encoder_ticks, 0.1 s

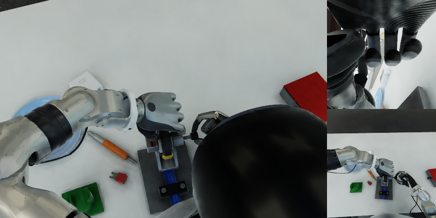R joints 17 -21 12 -11 -3 -10 17, 237 -50 95, 5 100 -6, -100 5 0, 14, tips -4 -76 133, -5 -104 131, 5 -76 88, 19 -80 85, 30 -85 75. L joints -83 56 -92 -5 21 -34 -4, 240 15 126, 0 1 -100, -4 -100 -1, 20, tips -1 79 134, -3 112 133, 7 79 84, 22 81 85, 36 82 77. Camera -32 94 714, 48 -14 -86, -27 -96 0
2237,1812,2182,1922,2013,1930,2246,14,-4,-76,133,-5,-104,131,5,-76,88,19,-80,85,30,-85,75,1106,2682,1000,1989,2291,1664,2006,20,-1,79,134,-3,112,133,7,79,84,22,81,85,36,82,77

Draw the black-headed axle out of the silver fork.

2225,1829,2166,2045,2074,1810,2270,0,-4,-76,134,-5,-104,131,5,-76,88,19,-80,85,30,-85,75,1105,2676,1000,1996,2293,1660,2009,0,-1,79,134,-3,112,133,7,79,84,22,81,85,36,82,77
